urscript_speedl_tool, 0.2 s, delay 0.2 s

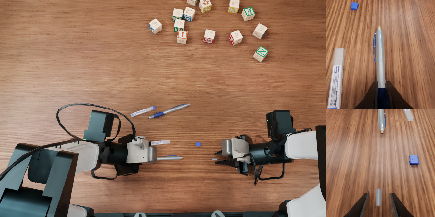R 160 884 148, -83 55 -1, 0 1 100, 22. L -29 883 147, 80 60 0, 1 -2 -100, 10. Camera 898, 0 95 32, 100 0 0

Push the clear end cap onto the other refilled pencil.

speedl(in_tool([0.000, 0.000, 0.000, 0.00, 0.00, 0.00]), a=5) # right
rq_move(221) # right
speedl(in_tool([0.000, 0.000, 0.000, 0.00, 0.00, 0.00]), a=5) # left
rq_move(235) # left
